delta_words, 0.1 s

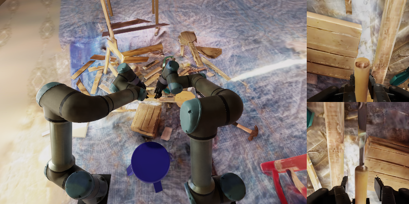R -7 972 718, -34 94 1, -2 0 -100, 49. L -76 982 719, 42 91 -1, 2 0 100, 26. Camera 1152, -2 83 56, 100 3 0

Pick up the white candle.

R right 22 up 28 away 8 ccw 2 tipright 1 open 1 L left 62 up 2 near 2 ccw 2 tipright 1 close 26
